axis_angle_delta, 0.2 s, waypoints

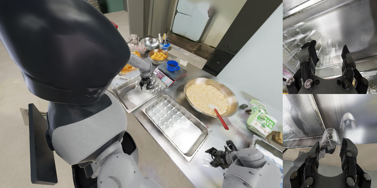R 442 -486 148, 2 19 -98, -20 -96 -18, 52. L 458 210 121, -5 -11 -99, -96 30 2, 61. Camera 81 -256 843, 34 48 -81, 81 -58 0

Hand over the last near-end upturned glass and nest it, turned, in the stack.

right position: 0.4 -3.1 0.0; rotation: -0.99 0.10 -0.07 7.3; gripper: 3.9
left position: 0.2 2.6 -0.6; rotation: 0.92 -0.24 -0.32 9.5; gripper: 6.2
